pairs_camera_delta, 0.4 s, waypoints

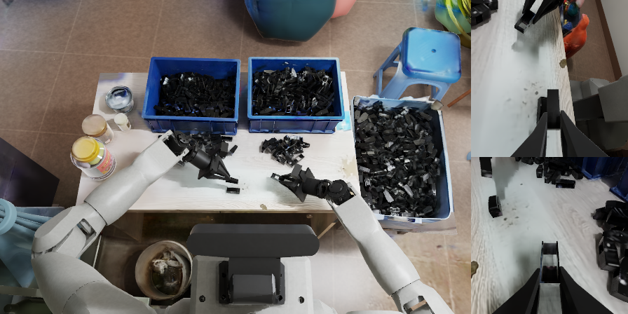R 169 81 1289, -76 -16 63, 46 -82 35, 19. L -30 66 1245, 75 52 40, -9 69 -72, 13. Camera 1268, -2 -38 -92

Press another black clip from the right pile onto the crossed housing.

R: position x=-34 y=+20 z=-4 rotation rx=+0.7 ry=-7.1 rz=-17.1 grip=-19 | L: position x=+25 y=+4 z=+1 rotation rx=+0.2 ry=+0.0 rz=+0.1 grip=-13
